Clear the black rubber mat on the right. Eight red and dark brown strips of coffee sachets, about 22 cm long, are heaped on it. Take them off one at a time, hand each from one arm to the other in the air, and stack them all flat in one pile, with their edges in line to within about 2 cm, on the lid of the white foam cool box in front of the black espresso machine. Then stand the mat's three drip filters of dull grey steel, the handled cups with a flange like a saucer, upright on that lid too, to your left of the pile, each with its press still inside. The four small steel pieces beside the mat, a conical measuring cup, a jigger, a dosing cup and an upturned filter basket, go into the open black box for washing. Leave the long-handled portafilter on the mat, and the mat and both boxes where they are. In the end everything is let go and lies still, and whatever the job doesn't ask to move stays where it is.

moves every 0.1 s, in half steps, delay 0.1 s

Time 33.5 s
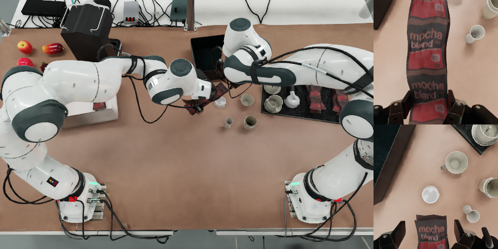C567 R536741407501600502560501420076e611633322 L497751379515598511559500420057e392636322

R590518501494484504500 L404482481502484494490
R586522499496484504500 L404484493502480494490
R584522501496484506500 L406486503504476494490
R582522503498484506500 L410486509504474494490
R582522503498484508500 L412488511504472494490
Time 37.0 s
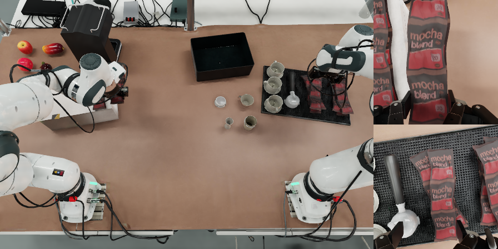C567 R653761418502600500596498473081e633630319 L406755394497598518600502509057e371627290

R534524532 L464484503508490496490
R530522532500496502500 L468484502508490498490
R528522530 L470484502508492498490
R526522530500496502500 L472484502508492498490
R526520530 L470486502508492498490
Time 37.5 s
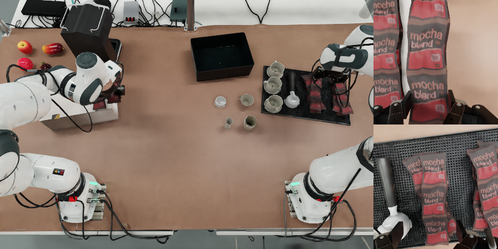C567 R658762419501600499597499475081e634631322 L402755395496598518599501514057e370627289

R526520530502494502500 L470486502508492498490
R520520530 L474484500508494498490
R514520528 L478484500508496498490
R510518528 L482484498508496498490
R508518526 L484484498508498498490
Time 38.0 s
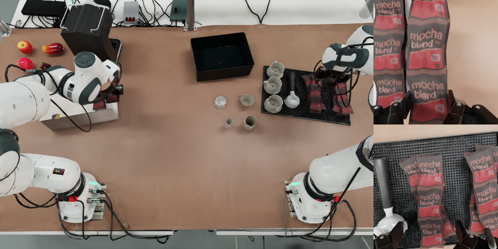C567 R660762419501600500597499478081e634631323 L401755395496598517599501516057e370627289

R508518526 L484484498508498498490
R508518526 L486484498508498498490
R508516524 L490488498506500500490
R506514518 L496494498
R504510510 L500498498
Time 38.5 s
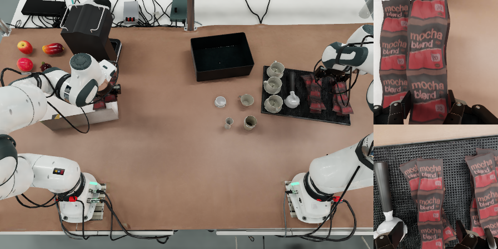C567 R661764422500600500598500478081e634632325 L398753395496598521598500517057e370627286

R500502504 L504502502
R496496498 L504504502
R494492496 L506504504
R494492494 L506504504
R494492494 L506504502
R496492494 L506504502
R496492494 L506504502
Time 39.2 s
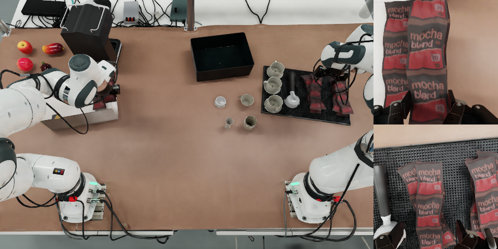C567 R661765423501600500598499478081e634633328 L398752395496598522599500517057e370627284

R496492494 L506504504
R496494494 L504504504
R496496492 L504504504
R496498492 L504504504
R498500492 L504502504
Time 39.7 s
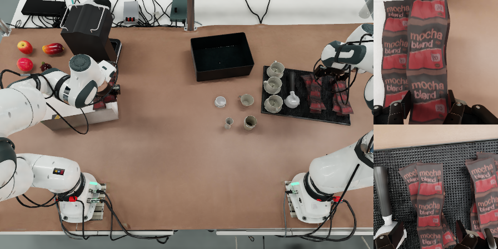C567 R661764423501600501598500478081e634633327 L398753394496598521599500517057e370627284

R498502494 L504502504
R500502496
hold
hold
hold
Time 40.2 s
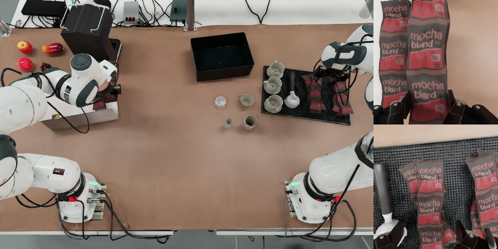C567 R661765422500600500598500478081e634632327 L399753395496598521599500517057e370627286

hold
R504516514 L478500496
R506534526 L458500491
R509556542498502500500 L434502487
R517578558 L412504481
R521596566 L404514475
R523608568 L406518473
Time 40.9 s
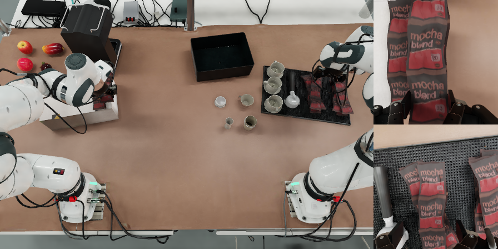C567 R660768424499600500597501477081e634634330 L392755395497598519599500516057e369627286

R521602556 L430522473
R517588544 L454522475
R514570532 L472520480
R512554526 L482520484
R510538524 L484514488
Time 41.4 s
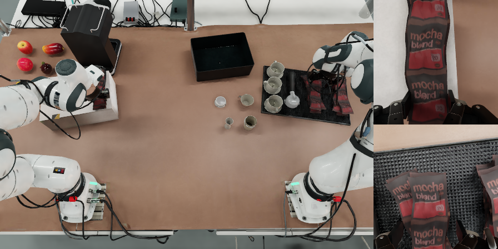C567 R662782429499600499597500476081e634641343 L384760393497598520599500516057e368627286

R510526522 L484510492
R510520522 L484506494
R510518522 L484506494
R508520520 L484506494
R508520520 L484506494
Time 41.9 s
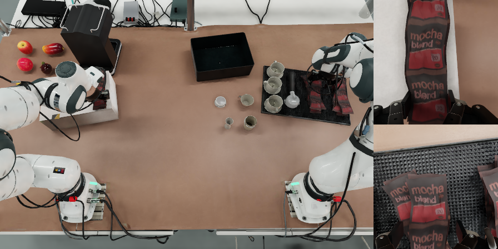C567 R662783430499600499597500476081e634642344 L384760392497598521599500516057e368627286

R508520518502498498460 L486506494502498502528
R506516514500500498460 L492506492500498500528
R504510508500500500460 L496504492500498500528
R502502502500500500460 L498502492500498500520
R500498498500500500460 L502480496500500500508
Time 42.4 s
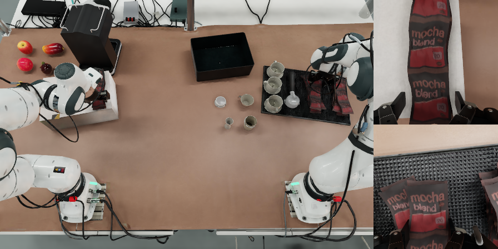C567 R663786432500600500597500477057e634644347 L382762392496598521599500517081e368627286

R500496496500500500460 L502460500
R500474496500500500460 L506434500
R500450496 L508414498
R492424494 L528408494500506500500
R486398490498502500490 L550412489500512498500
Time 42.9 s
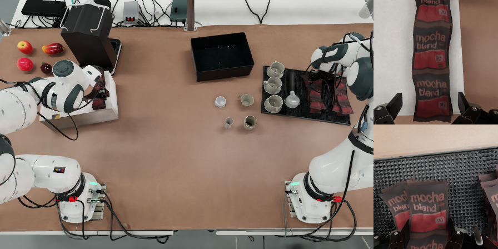C567 R663785434500600500597500477057e633643346 L381756393495598521599501517084e368627282

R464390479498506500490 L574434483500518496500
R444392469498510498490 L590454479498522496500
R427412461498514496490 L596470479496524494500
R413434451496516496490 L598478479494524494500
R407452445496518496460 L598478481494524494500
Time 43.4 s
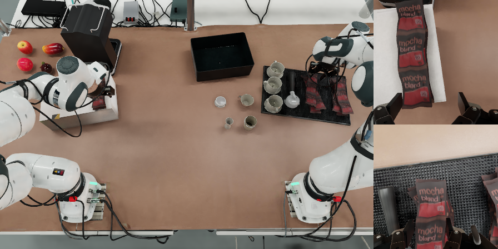C567 R655771436498600502597502474049e632638340 L392748391496597524600502506084e366629275

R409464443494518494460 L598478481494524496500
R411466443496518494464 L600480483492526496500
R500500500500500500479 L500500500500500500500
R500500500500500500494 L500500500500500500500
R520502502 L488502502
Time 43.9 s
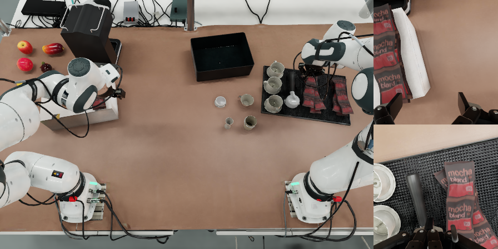C567 R641769433498600501595502468000e629636334 L403746390498597526600503495084e366629274

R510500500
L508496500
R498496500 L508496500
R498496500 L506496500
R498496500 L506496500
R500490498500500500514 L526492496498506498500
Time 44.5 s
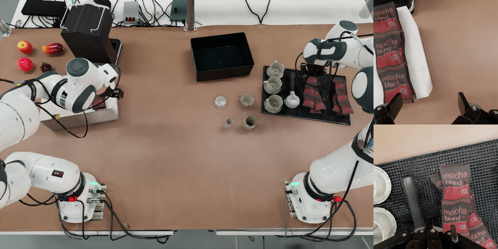C567 R643769433498600501595502468000e629636335 L401747390498597525600503496084e366629274

R500482498500500500511 L548490495498510496500
R508478492500500498530 L572486491496516496500
R516474484498500498519 L590484489492520494500
R526474474498498498536 L594486487490522494500
R536474467498498498524 L590490487488520494500
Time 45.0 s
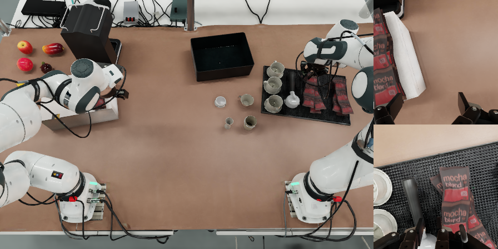C567 R644768434498600502595502468028e630636335 L409744389500596527599503489084e365629275

R541474461496496498534 L590494487488520496500
R543476455496494496525 L592498487488522496500
R541476451496494496532 L594498487488522498500
R539478449496494496523 L596500485488524498500
R535478448496494496525 L596500485488524498500
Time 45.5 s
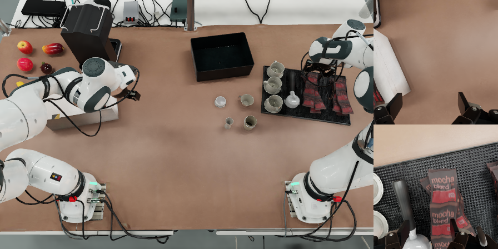C567 R650767433499600502595502468070e631635334 L424742387505596526597502475084e365628278

R533478450496494496516 L596500485488524498500
R523478456496496496510 L596498485488522498500
R515480460496496496500 L596498485488522498500
R511482464496496496500 L598498485488524500500
R508482466496496496500 L598498485488524500500
